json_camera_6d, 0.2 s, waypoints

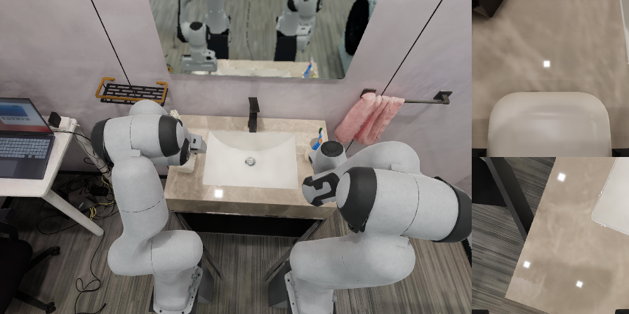R 354 105 1094, 17 47 87, -32 -80 50, 74. L -234 -25 1282, 1 34 94, 100 7 -4, 75. Camera 1136, -1 -52 -85
{"right": {"position": [0.354, 0.105, 1.094], "rotation": [-0.932, 0.362, -0.010, -0.318, -0.805, 0.501], "gripper": 0.074}, "left": {"position": [-0.234, -0.025, 1.282], "rotation": [0.079, -0.938, 0.337, 0.997, 0.070, -0.038], "gripper": 0.075}}

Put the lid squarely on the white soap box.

{"right": {"position": [0.354, 0.106, 1.094], "rotation": [-0.932, 0.362, -0.010, -0.318, -0.805, 0.501], "gripper": 0.074}, "left": {"position": [-0.235, -0.019, 1.286], "rotation": [0.076, -0.934, 0.348, 0.997, 0.067, -0.038], "gripper": 0.072}}
